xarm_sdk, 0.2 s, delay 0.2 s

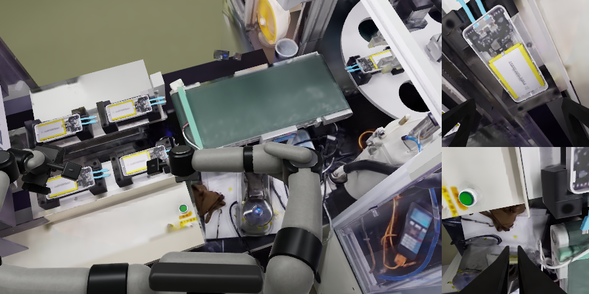R 337 76 245, 1 -1 -100, 99 14 1, 8. L 299 456 304, 0 0 -100, -98 18 0, 89. Camera -49 -10 1336, 40 -1 -92, 2 -100 2
right.set_servo_cartesian([336.8, 76.3, 244.6, 179.5, 0.6, 98.2])
right.set_gripper_position(79)
left.set_servo_cartesian([298.7, 456.1, 303.6, 179.9, 0.0, -100.5])
left.set_gripper_position(838)

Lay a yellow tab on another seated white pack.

right.set_servo_cartesian([379.8, 187.7, 282.6, 178.9, 0.2, 99.3])
right.set_gripper_position(65)
left.set_servo_cartesian([301.0, 457.0, 309.6, 180.4, 0.1, -100.1])
left.set_gripper_position(848)
